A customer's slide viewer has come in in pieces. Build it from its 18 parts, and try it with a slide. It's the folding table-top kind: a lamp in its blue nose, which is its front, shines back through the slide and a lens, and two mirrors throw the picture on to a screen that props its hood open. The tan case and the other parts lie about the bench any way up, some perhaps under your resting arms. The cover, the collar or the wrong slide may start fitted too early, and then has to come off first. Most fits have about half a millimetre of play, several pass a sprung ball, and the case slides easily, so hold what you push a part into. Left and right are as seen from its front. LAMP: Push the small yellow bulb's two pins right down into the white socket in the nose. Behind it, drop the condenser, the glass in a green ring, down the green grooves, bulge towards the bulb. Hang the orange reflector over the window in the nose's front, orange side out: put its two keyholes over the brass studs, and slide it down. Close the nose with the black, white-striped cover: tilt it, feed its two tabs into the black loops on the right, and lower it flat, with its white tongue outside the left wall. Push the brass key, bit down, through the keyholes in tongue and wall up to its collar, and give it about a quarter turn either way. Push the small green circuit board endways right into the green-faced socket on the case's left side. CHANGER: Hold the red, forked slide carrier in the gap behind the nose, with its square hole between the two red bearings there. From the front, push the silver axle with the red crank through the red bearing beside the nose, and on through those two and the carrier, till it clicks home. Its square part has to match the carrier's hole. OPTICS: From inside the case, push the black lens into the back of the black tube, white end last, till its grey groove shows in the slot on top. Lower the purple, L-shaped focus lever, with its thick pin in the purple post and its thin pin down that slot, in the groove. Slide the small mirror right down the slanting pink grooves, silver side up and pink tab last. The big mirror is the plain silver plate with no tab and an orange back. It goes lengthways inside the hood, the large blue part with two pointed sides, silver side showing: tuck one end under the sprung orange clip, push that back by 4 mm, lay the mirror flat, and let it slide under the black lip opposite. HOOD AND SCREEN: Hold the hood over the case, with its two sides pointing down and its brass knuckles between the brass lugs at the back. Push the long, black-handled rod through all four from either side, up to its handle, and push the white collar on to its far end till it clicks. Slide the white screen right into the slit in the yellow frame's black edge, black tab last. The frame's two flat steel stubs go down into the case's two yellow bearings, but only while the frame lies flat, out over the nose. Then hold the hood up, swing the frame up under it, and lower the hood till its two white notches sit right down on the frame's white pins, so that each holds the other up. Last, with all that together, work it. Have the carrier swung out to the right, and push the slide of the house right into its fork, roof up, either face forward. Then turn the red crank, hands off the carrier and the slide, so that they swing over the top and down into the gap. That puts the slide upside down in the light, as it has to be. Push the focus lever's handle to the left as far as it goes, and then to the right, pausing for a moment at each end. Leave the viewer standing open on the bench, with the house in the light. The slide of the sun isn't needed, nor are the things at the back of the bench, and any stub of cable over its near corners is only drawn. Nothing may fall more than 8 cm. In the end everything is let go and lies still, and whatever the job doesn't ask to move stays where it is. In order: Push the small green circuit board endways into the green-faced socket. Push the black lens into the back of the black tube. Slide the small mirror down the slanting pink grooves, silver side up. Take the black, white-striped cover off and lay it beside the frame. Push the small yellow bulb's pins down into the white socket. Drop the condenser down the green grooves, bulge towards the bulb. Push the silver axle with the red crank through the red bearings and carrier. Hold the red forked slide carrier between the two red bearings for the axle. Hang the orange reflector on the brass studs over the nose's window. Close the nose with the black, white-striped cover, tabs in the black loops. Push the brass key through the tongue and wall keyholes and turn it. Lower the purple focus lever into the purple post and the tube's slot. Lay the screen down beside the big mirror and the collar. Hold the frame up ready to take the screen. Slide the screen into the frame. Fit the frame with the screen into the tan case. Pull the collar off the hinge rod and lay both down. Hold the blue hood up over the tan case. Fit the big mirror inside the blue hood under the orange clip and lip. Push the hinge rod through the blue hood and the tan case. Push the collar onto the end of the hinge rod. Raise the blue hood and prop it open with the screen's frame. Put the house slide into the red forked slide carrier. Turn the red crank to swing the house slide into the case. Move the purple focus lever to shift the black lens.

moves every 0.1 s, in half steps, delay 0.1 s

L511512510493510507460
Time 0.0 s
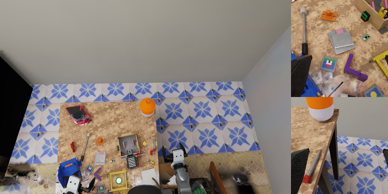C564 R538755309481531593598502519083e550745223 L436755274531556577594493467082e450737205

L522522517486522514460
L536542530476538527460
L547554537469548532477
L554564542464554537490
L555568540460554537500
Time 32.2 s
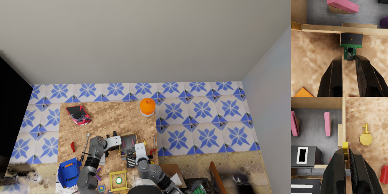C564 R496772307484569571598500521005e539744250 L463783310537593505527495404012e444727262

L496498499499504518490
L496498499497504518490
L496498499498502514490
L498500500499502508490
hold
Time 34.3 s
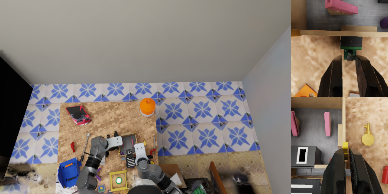C564 R496772307483569570598501522005e539744250 L463782310532594506525498403012e443727262

L494500499
L496500499
L494500499
L496500499
L496498499
L498498500
L502498500
L508498501
L512498502
L516500502
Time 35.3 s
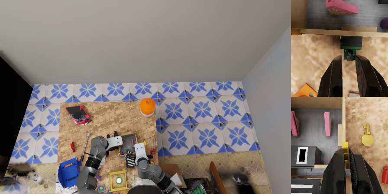C564 R496771307483569571598501522005e539744250 L463782310532594507527498404012e443727262

L514498502
L510498501
L508498499
L508498501
L508496501
L508498499
L508498501
L508496501
L506498501501502494490
L504500501499502492490
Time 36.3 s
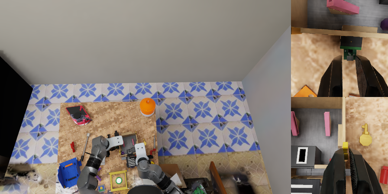C564 R496772308484569571598501521005e539744250 L464782310532595507528498404012e444727262

L510500503499502492490
L514498504499500494490
L514498504
L518496505
L521496505
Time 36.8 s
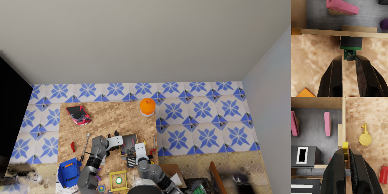C564 R497772308485569571598500521005e539744250 L464782310533594506527497404012e444727262

L520496503
R496500497 L518496503
R496500497 L516496502
R496500497 L516496502
R496500497 L516496502
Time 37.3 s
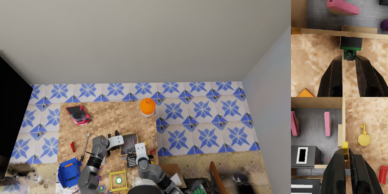C564 R497772308485569571598500521005e539744250 L464782310533594506528497404012e445727262

R496500497 L516496502
R496500497 L516496502
R496500497 L516496502
L518496503
R496500497 L516496502
R496498497 L514496502
R496498497 L514496502
R496498497 L514496502
R494498499 L514496500
R494500499 L516496500
R494500497 L518496503
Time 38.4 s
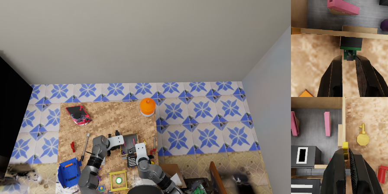C564 R497772308486569571598500520005e539744250 L465782311533594507528497404012e445727263

R494500499 L518496503
R494500497 L520496501
R492500497 L518496501
R492500497 L520496503
R492500497 L520496501
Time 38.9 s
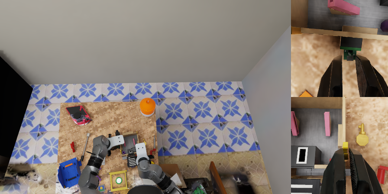C564 R498772308486569571598499520005e539744250 L465782311533594507529497404012e445727263

R492500497 L520496503
R492500497 L520496503
R492500497 L520496501
R492500497 L520496501
R490500497 L522496501
R492500497 L522496501
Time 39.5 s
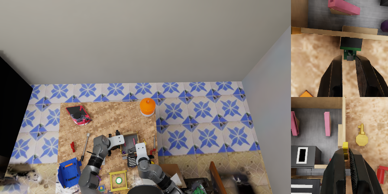C564 R498772308486569572598499520005e539744250 L465782311532594507529497404012e445727263

R492500497 L524496501
R490500497 L522496501501504494490
R490500497 L524496501501504494490
R490500497 L524496501501504494490
R490500497 L526496502501504494490
R490500497 L500500500500500500490
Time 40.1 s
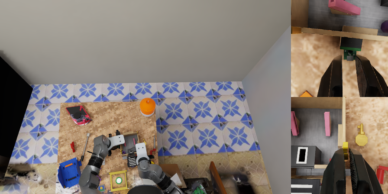C564 R498772308486569572598499519005e539744250 L466782311532595507530497405012e445727263

R490500497
R490500497 L506500499
R490500497 L506500499
R490500497 L506500499
R490500497 L506500499
R490500497 L508500499
R490500497 L506500499
R490500497 L506500499
R490500497 L506500499
R490500497 L506500499
R490500497 L506500499
R490500497 L506502499
R490500497 L508502499500504498490
R490500497 L510502499500506498490
R490500497 L512502500500508498490
R490500497 L512502500500508498490
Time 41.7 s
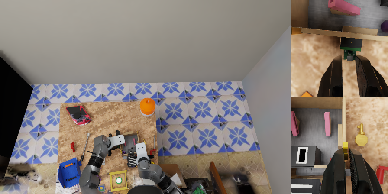C564 R498772308486569572598499519005e539744250 L466782311532595507529497404012e446727263

R490500497 L514502500500508498490
R490500497 L516502500500508498490
R490500497 L518502501498508498490
R490500497 L516502502500506498490
R490500497 L516502502
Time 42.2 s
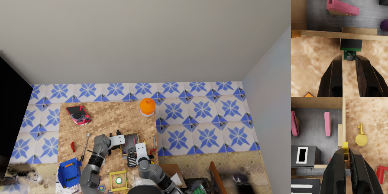C564 R498772308487569572598499519005e539744250 L466782311531595505525497403012e446727264

R490500497 L518502503
R490500497 L518502501
R490500497 L518502501
R488500496 L520502501
R488500496 L522502501
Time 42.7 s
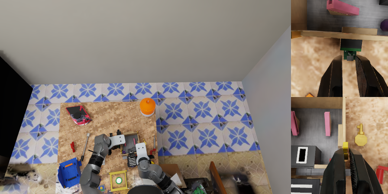C564 R498772308487569572598499519005e539744250 L466782312531595505525497403012e446727264

R490500497 L522502501
R488500496 L522502501
R488500496 L524502501
R488500496 L524502501
R488500496 L524502501
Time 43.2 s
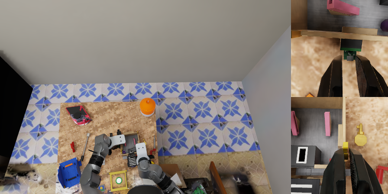C564 R498772308487569572598499519005e539744250 L466782312530595505525497403012e447727264

R488500496 L524502501
R488500496 L526502502501504496490
R488500496 L526502502501504496490
R487500494 L524502501501504494490
R487498494497496504496 L524502500501504494490
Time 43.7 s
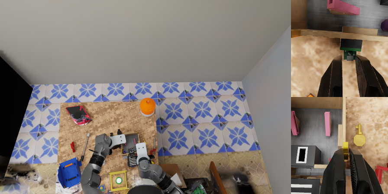C564 R499772308487568572598499519005e539744250 L466782312530595505525497403012e447726265

R487498494497496504496 L524500500501504494490
R487500494497496504496 L500500500500500500490
R485498494497496504496
R485500494497496504496 L506500499
R485500494497496504496 L506500499
R485500494497494504496 L506500499
R485500494497494504496 L508500499
R485500494497494504496 L508500499
R485500494497496504496 L506500499
R485500494497496504496 L506500499
R484500496497494504496 L508500499
R485500494497494504496 L508500499
R485500494497494504496 L508500499
R485500494497496504496 L502502498
R487500494497496504496 L500504498
R487500494497496504496 L500504498500502498514
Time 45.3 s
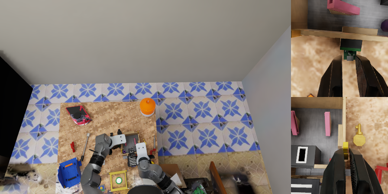C564 R499772308488569572598498518005e539744250 L466782312530595505525497403012e447726265

R487500494497494504496 L500502498500500498509
R487500494497496504496 L501502496498500498506
R487500494497496504496 L503504492
R486498496499496504496 L503506492
R487498494499496504496 L503506494
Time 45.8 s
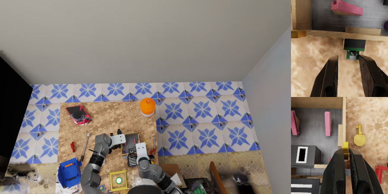C564 R498772308488569572598498519005e539744250 L466782313530595507524499403021e447726265

R487500494497496504496 L495506493
R486500496497496504496 L491506491
R488498496497496504496 L487508490
R488500496497496504496 L487508490
R490498497 L485510490
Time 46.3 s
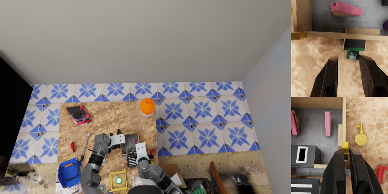C564 R498772308487569571598499519005e539744250 L466782313531595506522499403021e447726265

R490498497 L481510489496494499500
R490498497 L477512491496494501500
R492498499 L477512491498494502500
R494498499 L479512491498494502479
R494498499 L481510493498494502479
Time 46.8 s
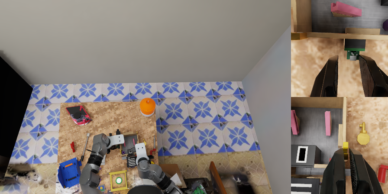C564 R497772307486569571598499520005e539744250 L465782312532594505521497402017e446726265

R494498499 L480510499499492504488
R494498499 L480510497499492504488
R494498499 L480510497499492504488
R494498499 L480510499499492504490
R496498499 L480510499499492504490
R496498499 L480510497499492504490
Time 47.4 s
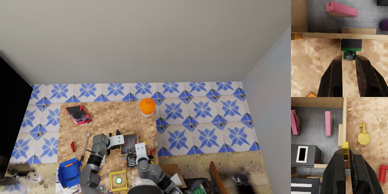C564 R497772307486569571598500520005e539744250 L465782311533594504521497402012e446726264

R496498499 L480510497499492504490
R496498499 L480510499499492504490
R496498499 L480510497499492504490
R498498500 L480510497499492504490
L480510497499492504490
L480510497499492504490
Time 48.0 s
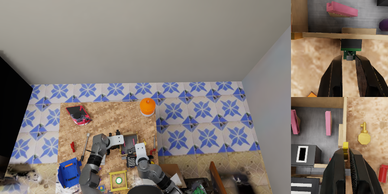C564 R497772307485569570598500520006e539744250 L465782311533594504521497402012e446726264

L486508498499494504490
L490506497500496502490
L492506497
L488508496
L484508496499494506490
L481510495499492506490
L477510493501490508490
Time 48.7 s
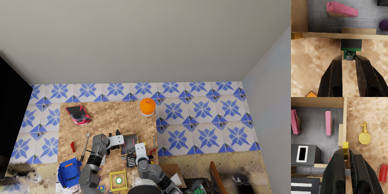C564 R497772307485570570598500521006e539744250 L465782311533594504521497402012e446726264

L482510495501492508490
L488510498499492506490
L492510499499494506490
L496510499499494504490
L500510500499496504490
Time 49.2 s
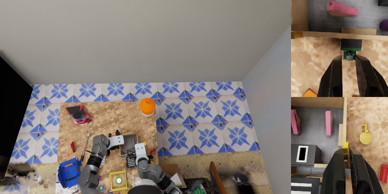C564 R497772307485570570598500521006e539744250 L464782311531595505523497403012e445726264

L502510500
L506510501
L508510501
L508510499
L506510499
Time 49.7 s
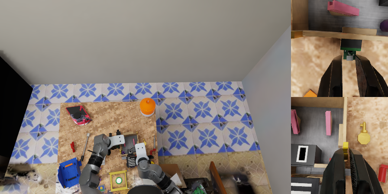C564 R497772307486570570598500520006e539744250 L465782311530595505524497403012e446726264

L504510499
L504510499
L502510498
L502510498
L504510499
L504510499
L504510499
L498506498500500500514
L492504497500502498514
L487506494500502498511
